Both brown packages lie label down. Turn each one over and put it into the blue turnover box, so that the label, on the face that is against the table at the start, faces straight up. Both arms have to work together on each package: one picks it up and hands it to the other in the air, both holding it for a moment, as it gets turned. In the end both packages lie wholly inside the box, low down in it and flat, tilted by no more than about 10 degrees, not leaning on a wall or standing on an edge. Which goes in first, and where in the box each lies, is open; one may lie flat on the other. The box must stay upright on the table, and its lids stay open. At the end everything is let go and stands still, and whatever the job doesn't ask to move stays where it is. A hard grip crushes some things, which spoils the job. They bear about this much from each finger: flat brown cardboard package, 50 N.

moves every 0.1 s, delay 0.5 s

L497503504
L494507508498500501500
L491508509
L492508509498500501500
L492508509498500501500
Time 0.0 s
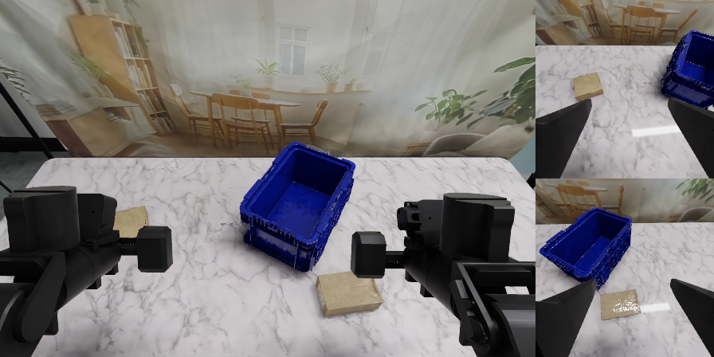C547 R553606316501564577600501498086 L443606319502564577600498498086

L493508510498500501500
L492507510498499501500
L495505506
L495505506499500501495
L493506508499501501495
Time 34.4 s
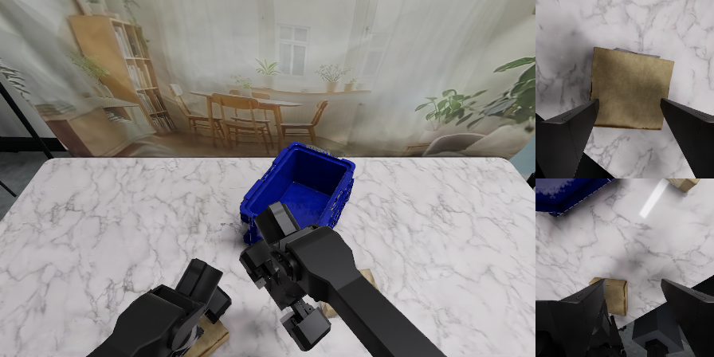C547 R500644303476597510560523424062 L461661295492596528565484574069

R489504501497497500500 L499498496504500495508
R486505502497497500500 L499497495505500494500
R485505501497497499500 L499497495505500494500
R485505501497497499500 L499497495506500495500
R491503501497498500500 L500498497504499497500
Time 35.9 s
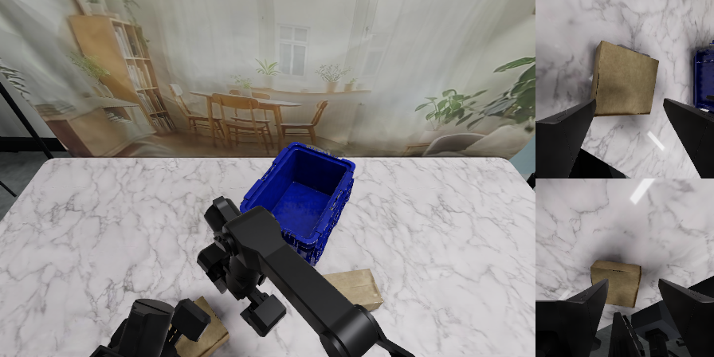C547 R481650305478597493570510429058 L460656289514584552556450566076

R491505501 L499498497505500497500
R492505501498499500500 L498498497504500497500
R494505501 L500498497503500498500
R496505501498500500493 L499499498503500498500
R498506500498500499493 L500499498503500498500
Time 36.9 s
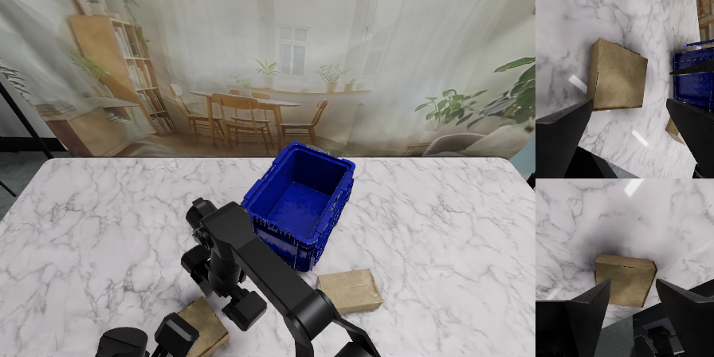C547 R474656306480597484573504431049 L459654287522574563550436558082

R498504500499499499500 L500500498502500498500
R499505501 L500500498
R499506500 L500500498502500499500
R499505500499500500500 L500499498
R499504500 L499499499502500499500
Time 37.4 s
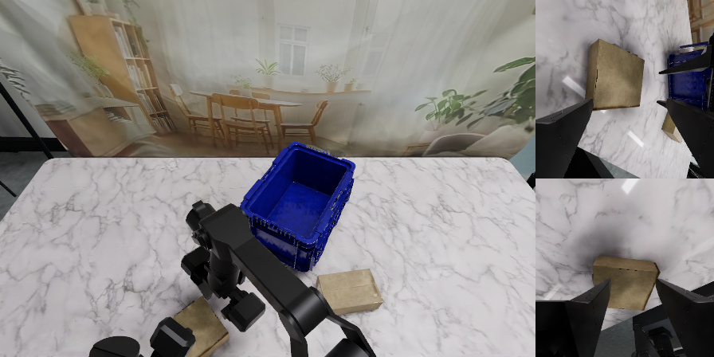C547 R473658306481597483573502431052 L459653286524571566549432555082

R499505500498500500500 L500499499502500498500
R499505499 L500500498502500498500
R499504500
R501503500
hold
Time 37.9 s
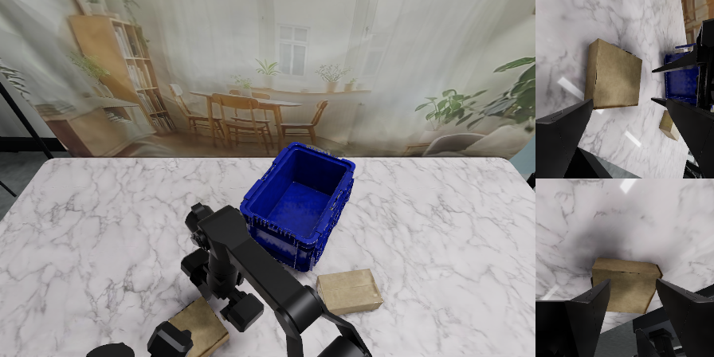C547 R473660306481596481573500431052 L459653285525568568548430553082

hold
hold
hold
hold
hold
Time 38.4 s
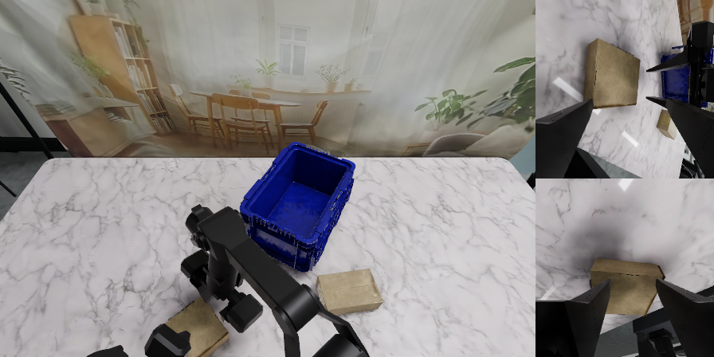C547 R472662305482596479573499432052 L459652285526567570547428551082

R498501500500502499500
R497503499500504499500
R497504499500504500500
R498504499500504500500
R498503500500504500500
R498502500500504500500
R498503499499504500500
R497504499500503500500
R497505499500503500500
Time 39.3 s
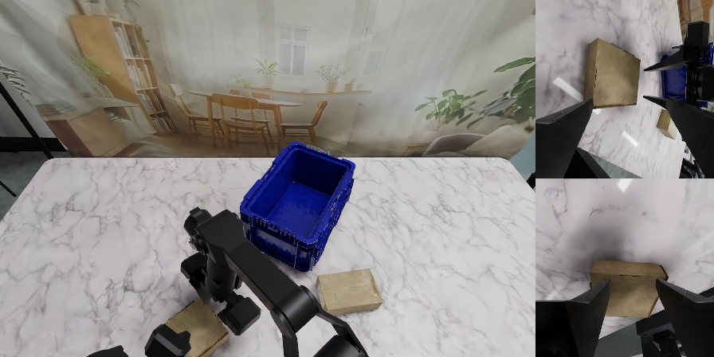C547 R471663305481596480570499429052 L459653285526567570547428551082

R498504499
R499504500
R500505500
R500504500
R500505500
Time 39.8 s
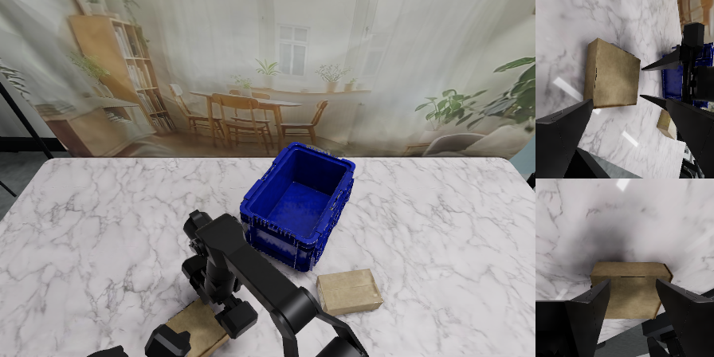C547 R470665305480596481565499424052 L459653285526567570547428551082

R500506500
R500506500
R500507499
R500500500
R500500500
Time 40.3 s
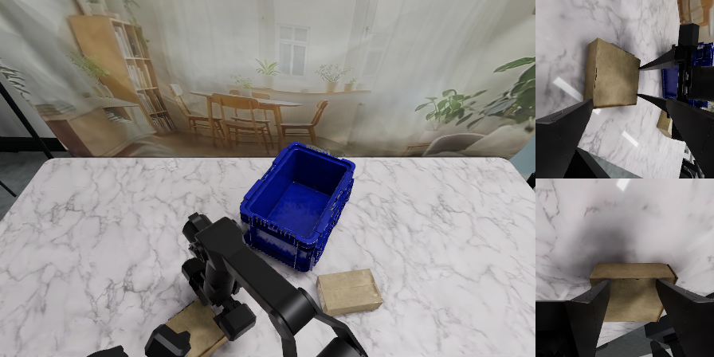C547 R470666305480596482564499423052 L459653285526567570547428551082

hold
R500503500
R500504499
R500505499
R502505500
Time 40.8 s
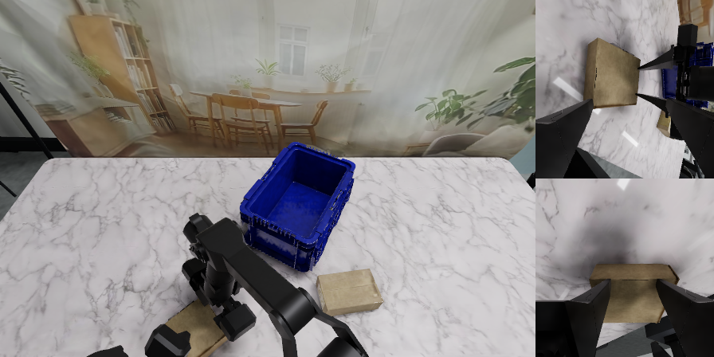C547 R470667305479596481564499423052 L459653285526567570547428551082

R504504502
R504504503
R504504502
R504503502
R505504503
R505504504
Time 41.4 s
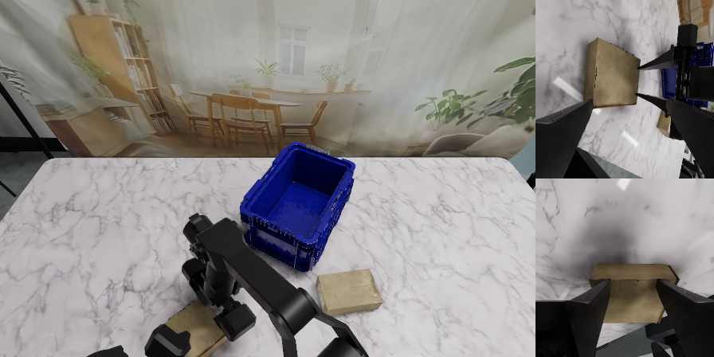C547 R470667305479596482564500423052 L459653285526567570547428551082

R505504503
R505503502
R505503503
R505503503
R504503503
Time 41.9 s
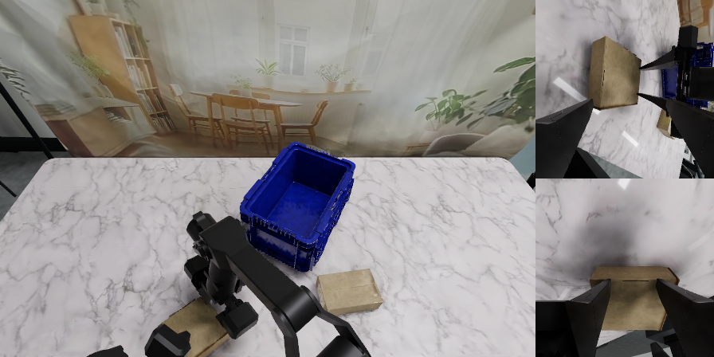C547 R471667306478596482564500424052 L459653285526567570547428551082

R503503501
R501503500
R501503499
R501502500
R501502500
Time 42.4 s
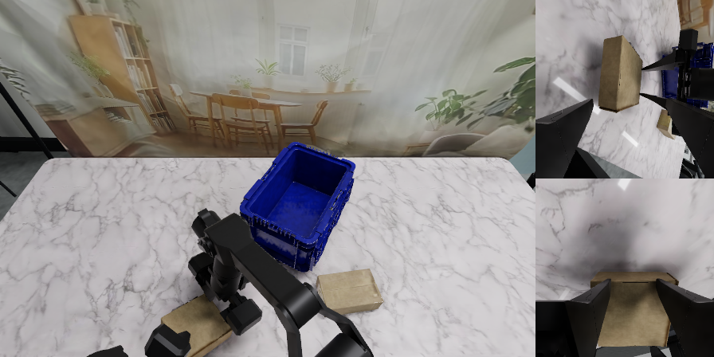C547 R473667308478596482564500423052 L459653285526567570547428551082

R501502500
R501502500
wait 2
L500503504501503501500
L501507509502505502500
L500510512502505503500
L501510511502505502500
L501509510501504501500
L503509510
L503508510500501501500
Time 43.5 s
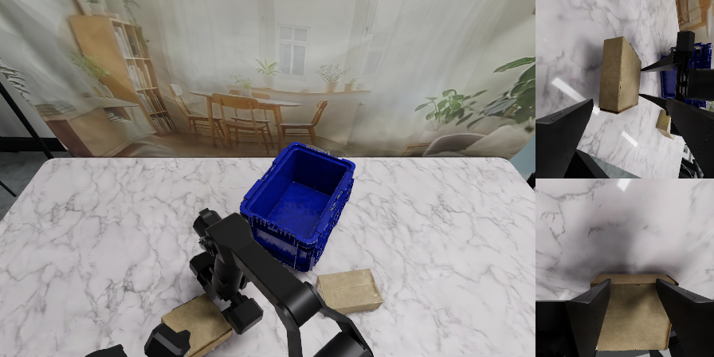C547 R473668308479596482564500424052 L459653287528565571549427548082

L503508508
L503507507
L503507506
L502507506
L502505506
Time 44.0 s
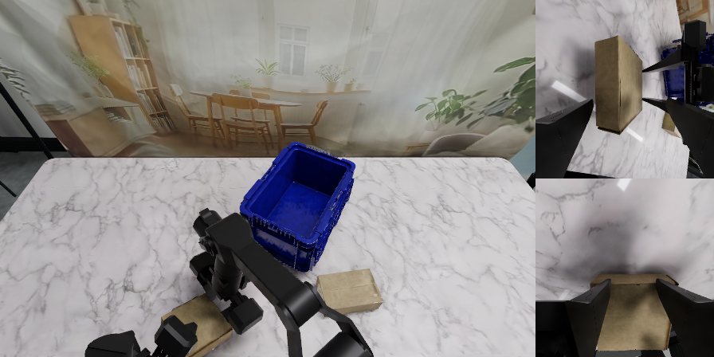C547 R473668308479596482564500424052 L461658292531565569553428544082

L502505505
L502504505
L501503503
L501501502501500500494
L501499501501500500494
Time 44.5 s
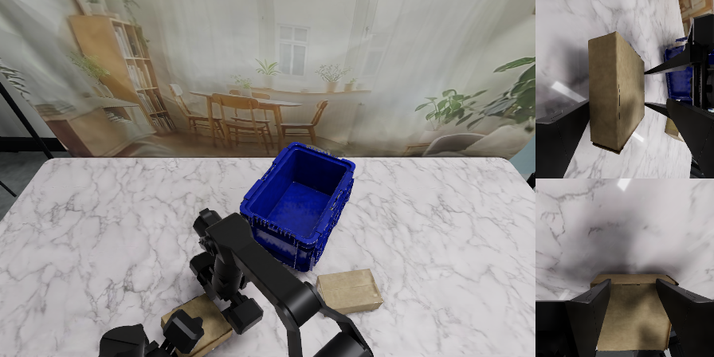C547 R473668308479596482564500424052 L462661295531565569554428544082

L503497502500500500489
L505493504500500500489
L506491506500500500489
R499501498 L507491506500500500489
R499501499 L504495504500500500489
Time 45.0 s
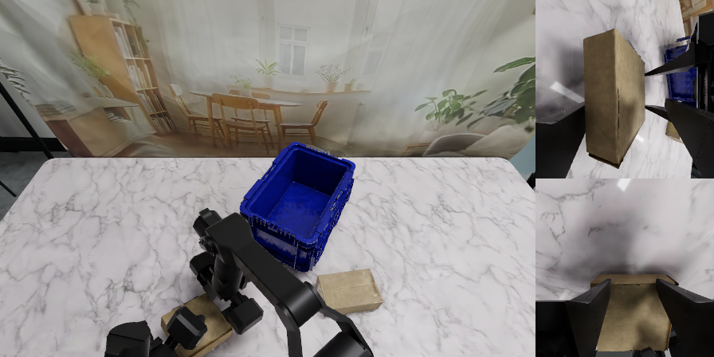C547 R473668308479596482564500423052 L463662296531565569554428544073

L501498502500500500489
L499500500500500500489
L500499500500500500489
L500500500500500500489
L500499501500500500489
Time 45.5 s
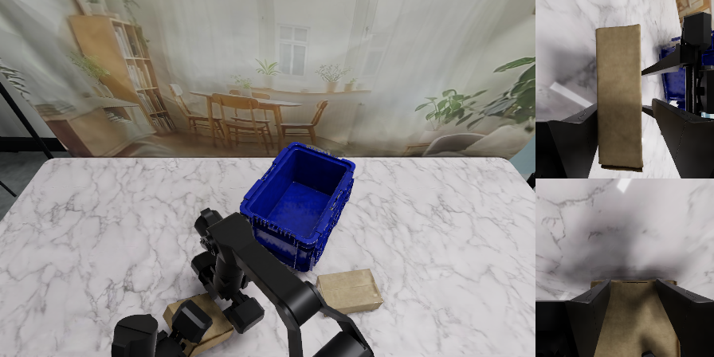C547 R474668308480596482564499423052 L465659298531565569554428544044

L500500500500500500489
L500499501501500500489
L500499500500500500494
L500499500500500500489
L501499501501500500494
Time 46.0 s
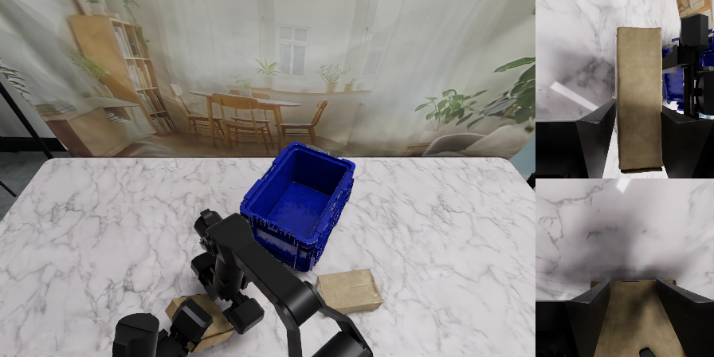C547 R474668308480596482564499423052 L465659298530566569554428545028

L500500500500500500494
L500499500500500500494
L500499500500500500505
hold
hold
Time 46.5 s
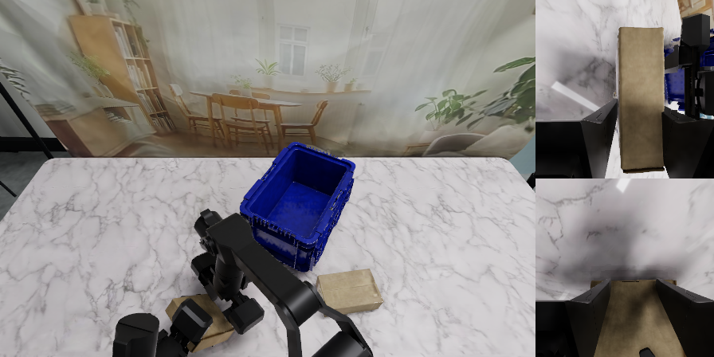C547 R474668308480596482564499423052 L465659298530566569554429545027

hold
R513484502504499502500 L496485496500498498500
R525470504508499504500 L491471492501496495500
R523473501508499504505 L494474496501495494500
R515483498507499503505 L500489500500495495500
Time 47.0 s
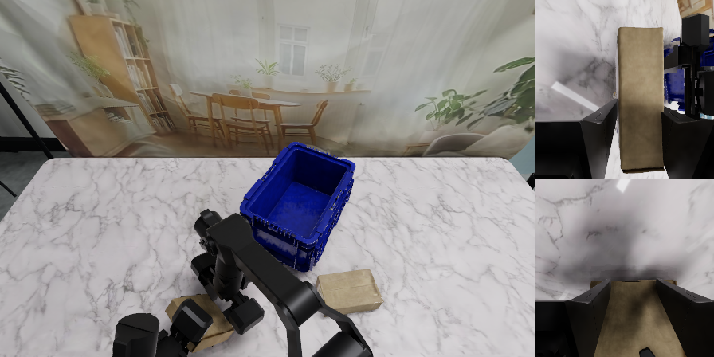C547 R474668308480596482564499423052 L465659298530566569554429545027

R509489495506498502500 L505496503500496495500
R509490495506499502500 L505496504500496495500
R509489495507499502500 L504495504500496495500
R509490495506499503500 L503496503500496496500
R509489496506499503500 L504497503500496495500
R509488496506499502500 L505498504500496495500
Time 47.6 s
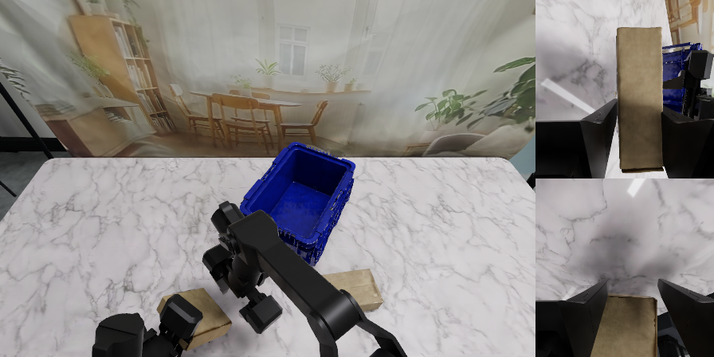C547 R482659307474596491566511426057 L464649298531561572544423546027

R509488496507499502500 L505498504500496495500
R509487496507499502500 L504498504500496495500
R509489496506499502500 L504498504500495494500
R508490497506500502500 L503499504500496495500
R507489498506500502507 L504499504499496495500
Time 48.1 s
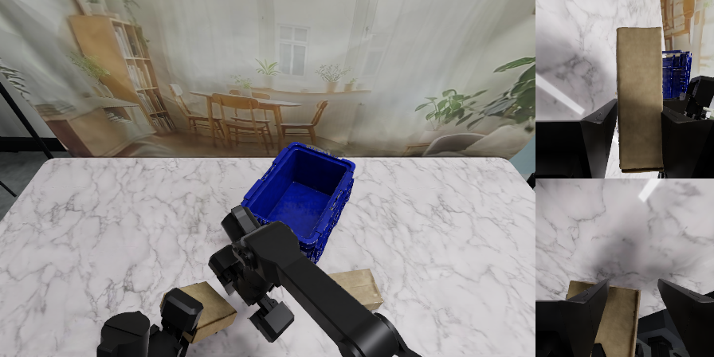C547 R486653305470596500567521428057 L467647300532558575534419548027

R508487499507499502507 L504498503499496495500
R508485499507499502500 L505498504500496494500
R508485499507499502500 L505498505500496494500
R508486499507500502500 L504498504500496494500
R505491499505500502500 L502500502500497496500
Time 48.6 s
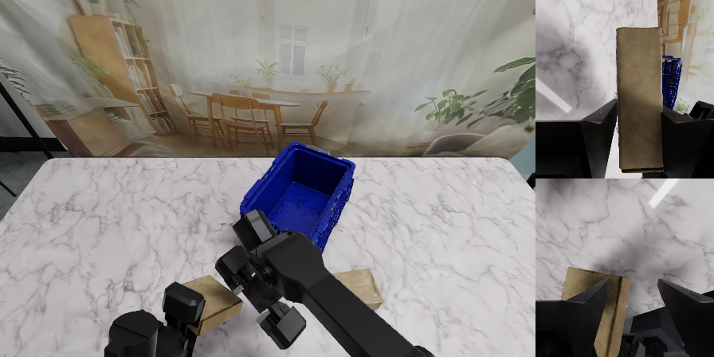C547 R490648303467594510567530432059 L469645302532554578524416549027

R504490501506500502500 L503499503500497496500
R504487502507499502500 L504499503500496495500
R505484502507500502500 L504498504499496494500
R506485503507500501500 L504498504500496493500
R506485502508500501500 L504498504500496494500
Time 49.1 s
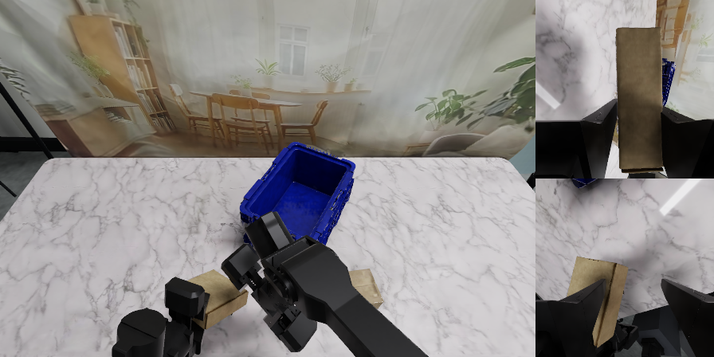C547 R493642302463591519566540437065 L472643304532550581511413549027

R504489502506500501500 L503501502499497496500
R503489503505500501507 L502499503499497496500
R503486505506500502507 L503498503500497495500
R503483505507500502500 L504498504500497494500
R503484504507500502500 L504499504500496494500
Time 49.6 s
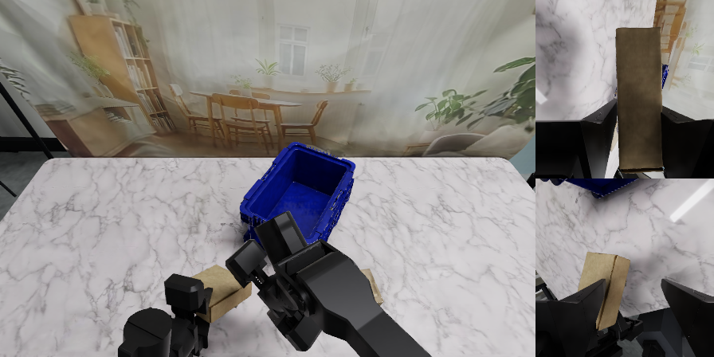C547 R495636303460587529566549443065 L474641306532546583500412548027

R504484505507500501500 L504499504500496494500
R503488504506500501500 L503498503500497495500
R502487505506500501500 L502499503499498495500
R503486505506500501500 L503499503500497495500
R502484506507500501500 L504499503500497495500
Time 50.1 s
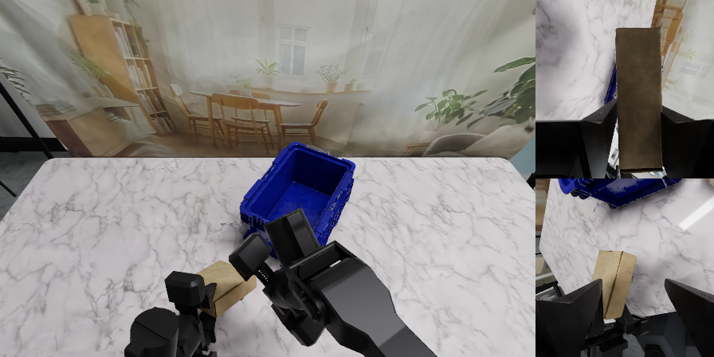C547 R496630305458583537565556448072 L476640308532543585489413548027

R502484506507500501500 L504499503500497494500
R502484507507500501500 L502499503499497495500
R502485506506500501500 L502500503499497495500
R501490504504500501500 L502500502500498497500
R501495502 L503500503500497495500
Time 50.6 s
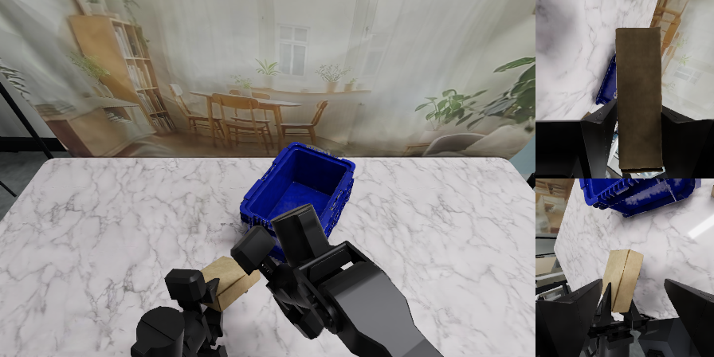C547 R497624307456578544564562455072 L478638310531539587478414546027

R501498501 L504498504499496492500
L505497505499496491500
L505497505500496492500
L504498504500497493500
L503499504500497493500
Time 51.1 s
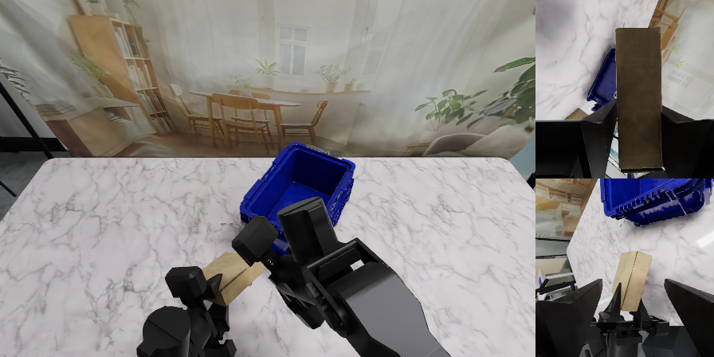C547 R497619309455574550563566460072 L480637311531536588470416545027

L503500504500497494500
L503499503500497495500
L503499502500498495500
L502499502500498495500
L501500502499498497500
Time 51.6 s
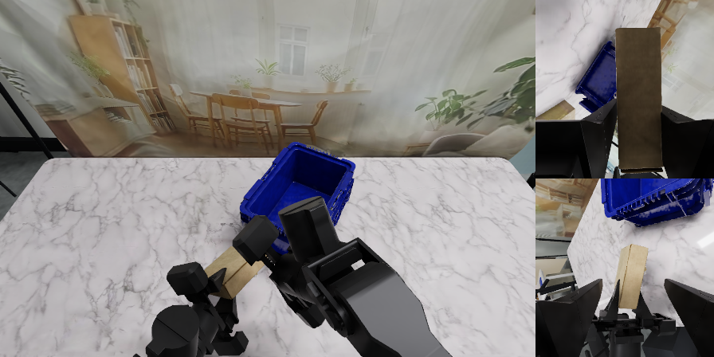C547 R497618309455574550563566460072 L482635314530531590455421542027

L501501502499498497500
L503500503500499496500
L502500503500498496500
L502499503499498495500
L502500502499498495500
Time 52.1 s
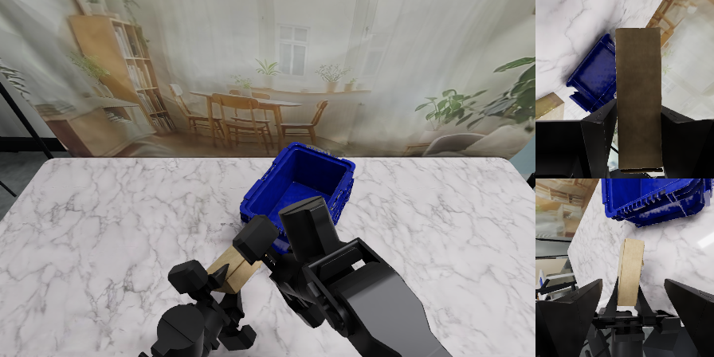C547 R497618310455573550563566460072 L484633315529528592447425540027

L502500502500498495500
L502500502500498496500
L501501502499498497500
L501502501
L499502500
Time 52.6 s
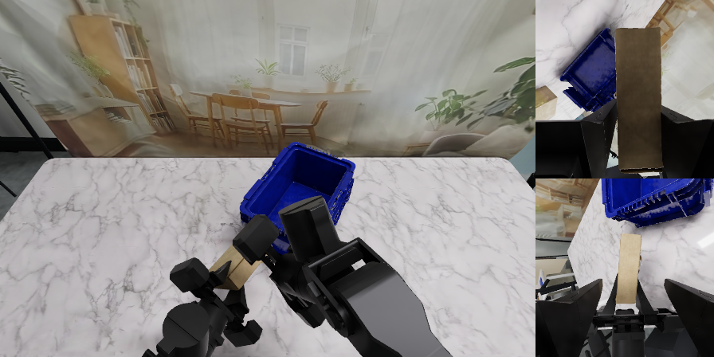C547 R497618310455573551563567460072 L485632316529525592440430538027

L499502500
L499503500
hold
hold
hold
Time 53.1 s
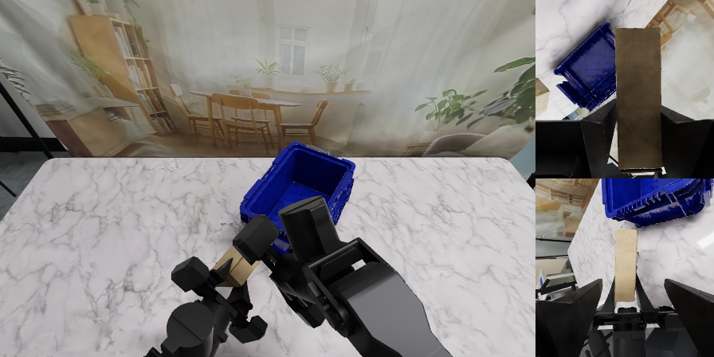C547 R497618310455573551563567460072 L486631317528524593436433537027

R495503502499499500500
R490506504499499501500
R489507506498498502500
R492505504
R493506504
R492505505
R492506505499499500500
R493506504
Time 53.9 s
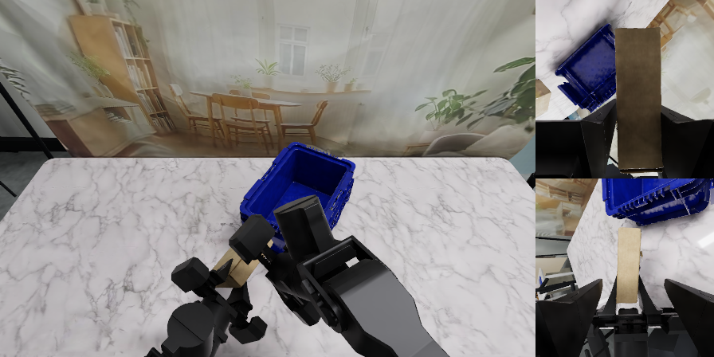C547 R495620311453573549563567460072 L486632317528524593436433537027

R496503503
R497504503
R497505504
R497504504
R496504503
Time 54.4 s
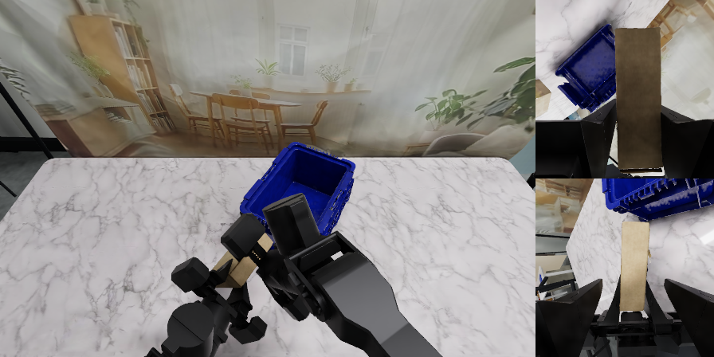C547 R491623313452574547563566460072 L486632317528524593436433537027

R497505503
R497504502
R498503501
R498503502
R498504502
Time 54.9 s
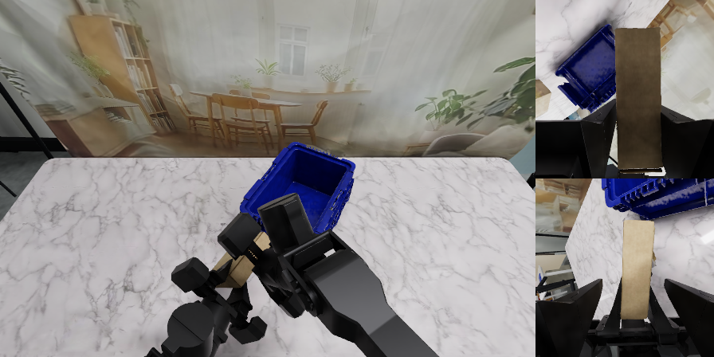C547 R490625314452574547563566460072 L486632317528524593436433537027

R497504503
R497504503
R497504502
R498503502
R498504502
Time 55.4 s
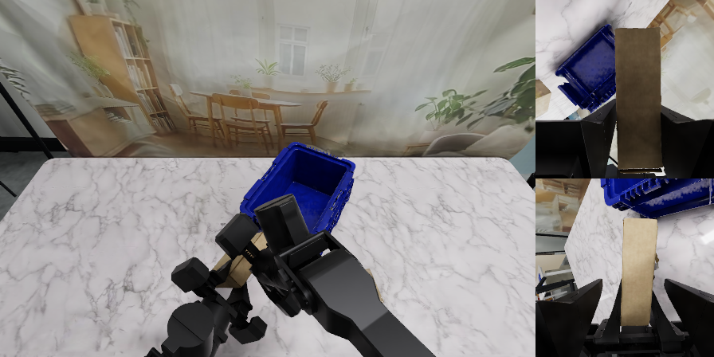C547 R489626315452574547563566460072 L486632317528524593436433537027

R498504502
R498504502
R499502501500500501494
R499501501500500501494
R500500501500500500489
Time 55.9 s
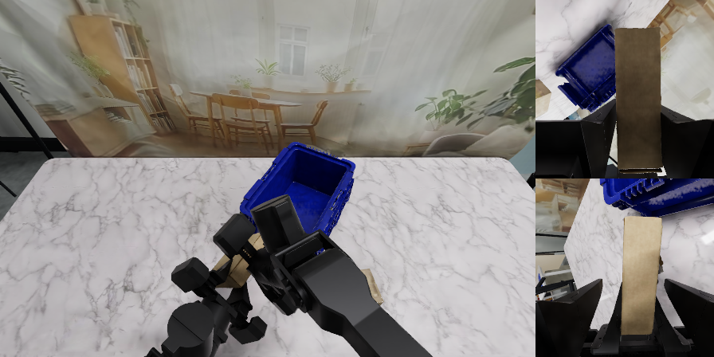C547 R488628316452574547563566460072 L486632317528524593436433537027

R500499500500500500489
R500500500500500500489
R500501500499500500489
R500500500500500500489
R500500500500500500489
